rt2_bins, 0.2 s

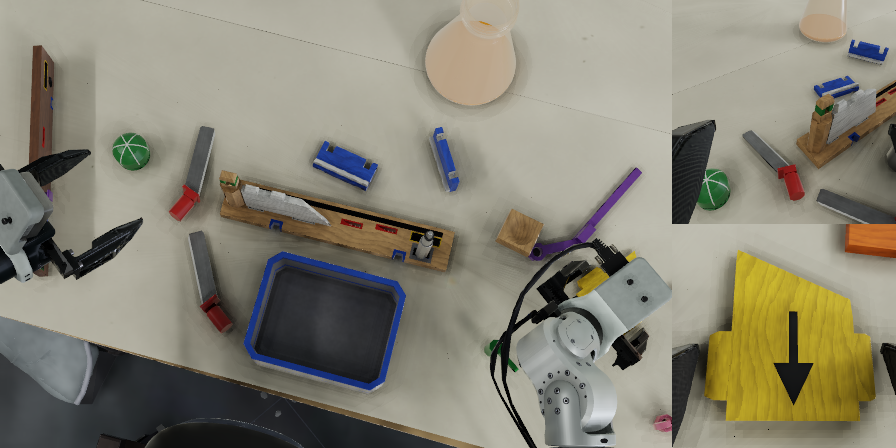R 316 -297 11, 52 -47 -71, -67 -75 1, 83. L 279 211 168, 73 -61 -32, -64 -77 1, 79. Camera 102 -44 918, 25 6 -97, 22 -98 0

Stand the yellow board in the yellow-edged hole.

0 128 128 128 128 129 128 127 128 128 128 128 128 128 9
